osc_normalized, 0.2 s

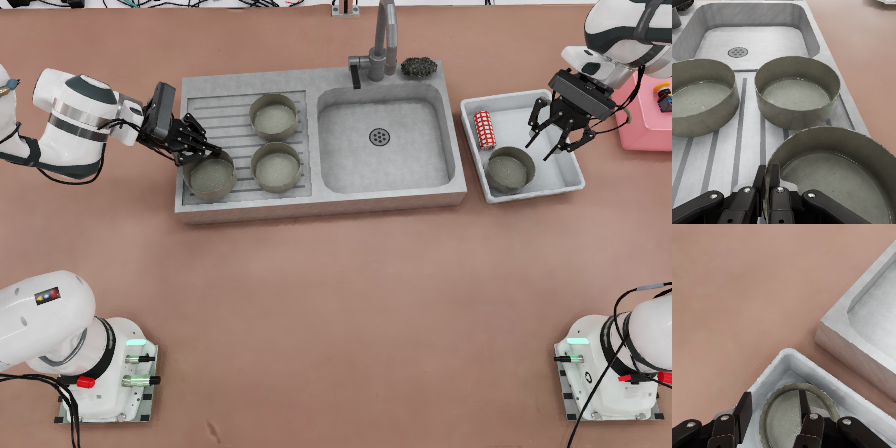R 409 -404 172, -41 39 -82, 68 73 1, 43. L 440 319 123, -3 -77 -64, -100 1 2, 8. Camera -99 33 1037, 36 1 -93, 0 -100 -1

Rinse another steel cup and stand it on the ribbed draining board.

[0.020, -0.096, -0.042, 0.000, -0.003, 0.062, 0.03, 0.000, 0.000, -0.031, 0.004, 0.000, -0.006, 1.00]
